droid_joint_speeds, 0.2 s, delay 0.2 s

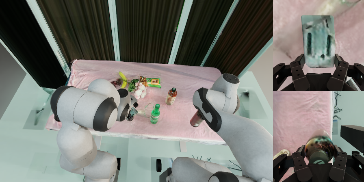R joints -6 -33 -7 -155 -5 122 36, 345 -333 265, 0 0 -100, -100 2 0, 58. L joints -5 6 -11 -160 -5 169 -14, 375 136 51, 5 -5 -100, -68 -73 0, 62. Camera -115 42 1098, 57 3 -82, 9 -100 2

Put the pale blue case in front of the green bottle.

[0.00, 0.00, 0.00, 0.00, 0.00, 0.00, 0.00, 0.78, -0.16, -0.16, -0.23, -0.20, -0.32, 0.04, 0.30, 0.74]
